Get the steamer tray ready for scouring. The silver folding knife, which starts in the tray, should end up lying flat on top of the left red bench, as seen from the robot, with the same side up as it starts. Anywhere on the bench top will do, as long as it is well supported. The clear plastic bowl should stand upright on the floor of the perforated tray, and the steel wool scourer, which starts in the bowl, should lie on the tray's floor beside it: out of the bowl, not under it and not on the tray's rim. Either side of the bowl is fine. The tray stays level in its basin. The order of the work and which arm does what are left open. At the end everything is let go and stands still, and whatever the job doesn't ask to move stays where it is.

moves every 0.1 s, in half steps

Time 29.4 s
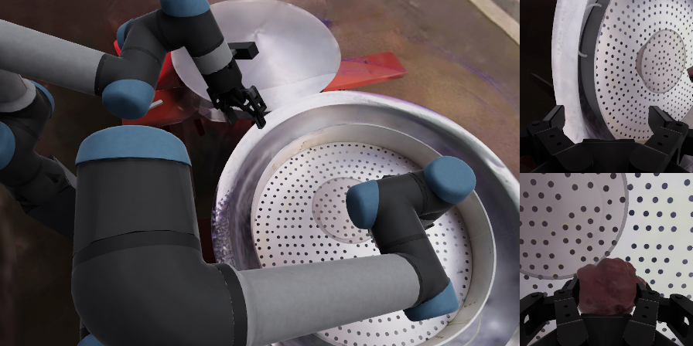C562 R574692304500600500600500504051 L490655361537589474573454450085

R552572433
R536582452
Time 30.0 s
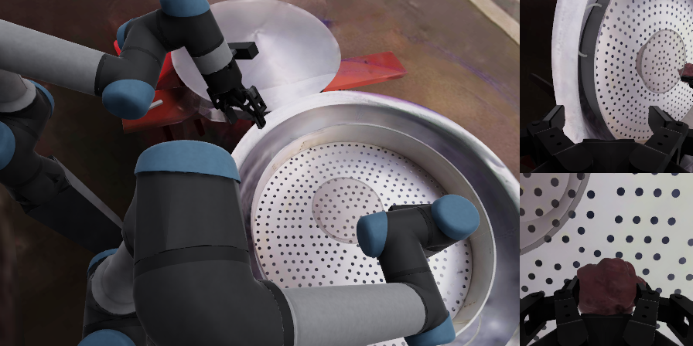C562 R581707296500600500600500504051 L490655361537589474573454450085

R497520497501500501534
R496518499501500501534
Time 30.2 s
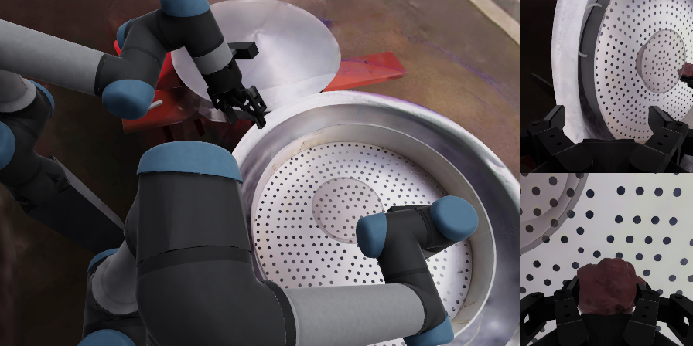C562 R581708296500600500600500504054 L490655361537589474573454450085

R496514499500500503534
R496512499499500501528
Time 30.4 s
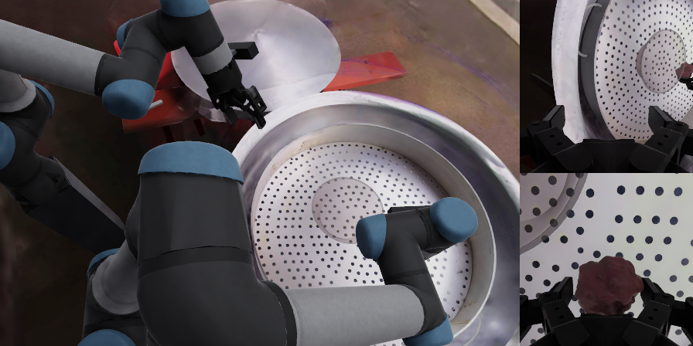C562 R581709296500600500600500504077 L490655361537589474573454450085

R496510499499500501515
R497508500
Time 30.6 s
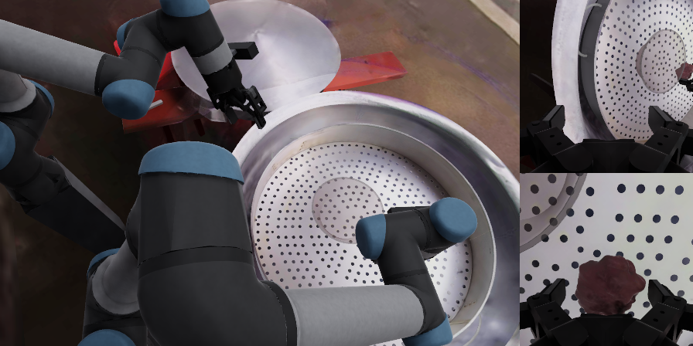C562 R581709296500600500600500504085 L490655361537589474573454450085

R497488500
R499466501
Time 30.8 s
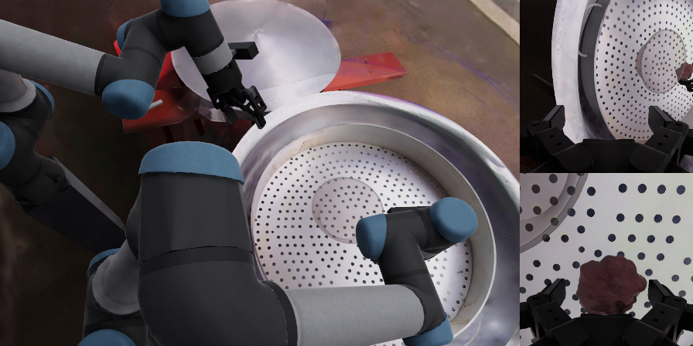C562 R581708296499600500600501504085 L490655361537589474573454450085

R499428501
R500402500
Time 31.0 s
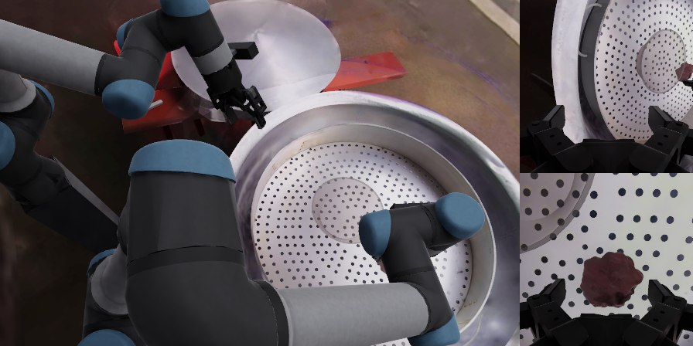C562 R581702296499600500600501504085 L490655361537589474573454450085

R500384500
R501384501
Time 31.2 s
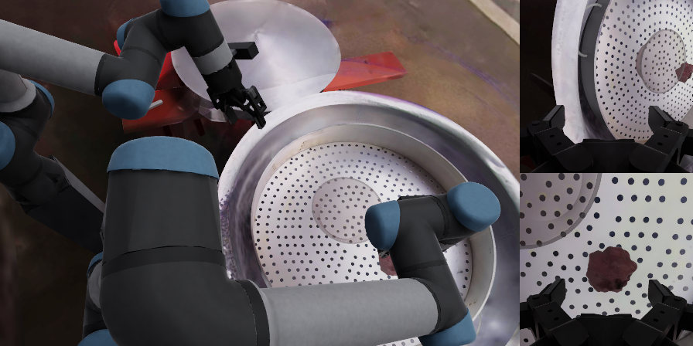C562 R580691296499600500600501504085 L490655361537589474573454450085

R501404501
R501426501
